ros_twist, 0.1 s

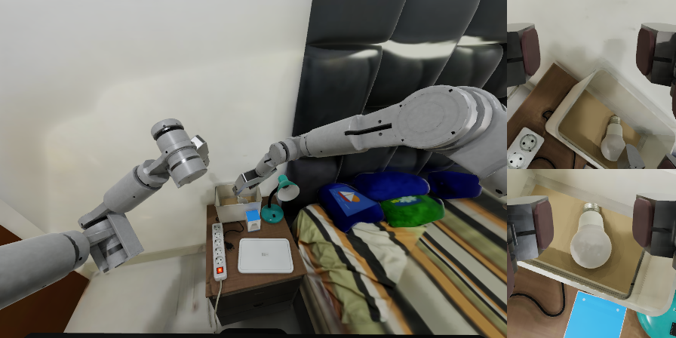R 721 55 212, 51 28 -82, 49 -87 1, 73. L 689 267 354, 63 18 -75, 64 -67 37, 88. Base. Camera 58 1 850, 80 0 -61, 0 -100 0

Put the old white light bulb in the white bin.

right_twist: {linear: {x: -0.018, y: -0.001, z: 0.058}, angular: {x: 0.02, y: 0.00, z: 0.01}}
right_gripper: {position: 0.073}
left_twist: {linear: {x: 0.000, y: 0.000, z: 0.000}, angular: {x: 0.00, y: 0.00, z: 0.00}}
left_gripper: {position: 0.088}
cmd_vel: {linear: {x: 0.000, y: 0.000}, angular: {z: 0.00}}
